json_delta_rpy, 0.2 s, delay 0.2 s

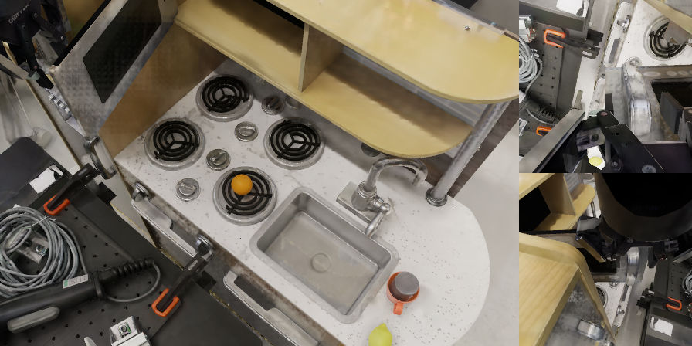R 395 184 367, 6 -20 -98, 95 32 -1, 49. Camera 239 -364 913, 37 34 -87, 68 -74 0

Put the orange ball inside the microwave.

{"arm": {"grip": 0.57}}
